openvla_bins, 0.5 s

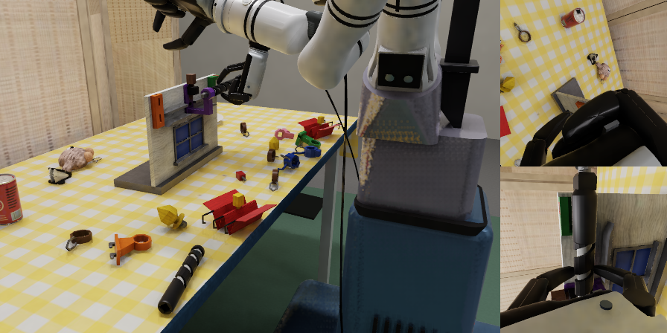R -73 -190 1052, -89 13 43, 26 93 25, 20, tips -7 78 132, -5 122 139, -14 89 85, -32 88 81, -51 93 79. L -142 -208 697, -56 55 62, -46 -83 31, 28, tips 13 70 134, 16 122 140, 20 86 84, 37 87 77, 56 94 73. Camera 391, 0 -93 -35

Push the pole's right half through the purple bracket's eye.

130 128 128 129 129 128 93 128 124 129 128 131 129 128 128 128 128 128 128 128 128 128 128 128 128 128 128 128 82 128 128 128 128 128 128 128 128 128 128 128 128 128 128 128
